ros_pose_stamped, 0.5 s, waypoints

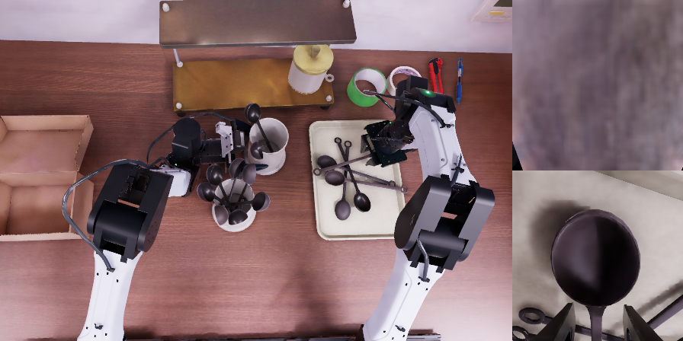R 441 -319 28, -6 16 -98, -95 -31 0, 33. L 451 -56 49, 9 -99 -6, -100 -9 0, 84. Camera 150 2 864, 29 -5 -96, -1 -100 5
right_pose: {position: {x: 0.4413, y: -0.3193, z: 0.0282}, orientation: {x: -0.806, y: 0.585, z: 0.072, w: 0.049}}
right_gripper: {position: 0.0327}
left_pose: {position: {x: 0.4512, y: -0.0556, z: 0.0494}, orientation: {x: 0.536, y: -0.491, z: 0.506, w: 0.464}}
left_gripper: {position: 0.0839}

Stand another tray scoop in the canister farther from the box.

right_pose: {position: {x: 0.4433, y: -0.3195, z: 0.0356}, orientation: {x: -0.806, y: 0.585, z: 0.071, w: 0.050}}
right_gripper: {position: 0.0000}
left_pose: {position: {x: 0.4509, y: -0.0556, z: 0.0494}, orientation: {x: 0.536, y: -0.491, z: 0.506, w: 0.465}}
left_gripper: {position: 0.0700}
